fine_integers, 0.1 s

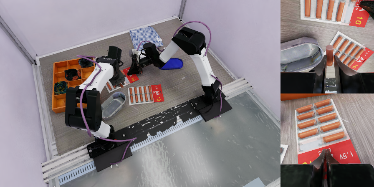R 365 40 21, 13 96 -26, 98 -17 -13, 0. L 253 136 116, 40 -11 -91, 24 -94 22, 13. Camera -265 248 873, 47 -21 -86, -42 -91 0
36468,4024,2099,-15740,-11974,-10734,0,25270,13612,11568,28832,4261,5828,1321

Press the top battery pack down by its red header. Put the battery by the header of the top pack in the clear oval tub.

36282,3804,2002,-15762,-11962,-10704,0,22922,15912,11388,29174,5004,5867,0
